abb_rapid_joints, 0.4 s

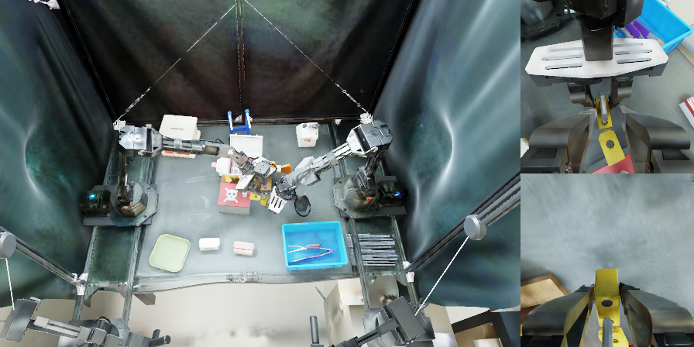R joints 11 2 33 -14 42 -133, -35 -103 61, 12 23 -96, -90 43 -1, 22. L joints 6 18 5 -40 39 62, -25 -71 140, -36 -57 -74, -86 52 1, 24. Camera -690 -14 1340, 53 -3 -85, -4 -100 1
T_ROB_R: MoveAbsJ [11.2,1.7,33.5,-14.3,42.4,-132.9], vmax, fine, tool0;
T_ROB_R: g_MoveTo 21.7;
T_ROB_L: MoveAbsJ [6.5,17.5,4.8,-40.5,39.1,61.8], vmax, fine, tool0;
T_ROB_L: g_MoveTo 24.0;

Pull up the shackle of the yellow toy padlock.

T_ROB_R: MoveAbsJ [11.3,1.7,33.6,-13.9,42.8,-132.8], vmax, fine, tool0;
T_ROB_R: g_MoveTo 9.8;
T_ROB_L: MoveAbsJ [6.5,16.3,5.0,-41.4,39.4,62.3], vmax, fine, tool0;
T_ROB_L: g_MoveTo 26.3;
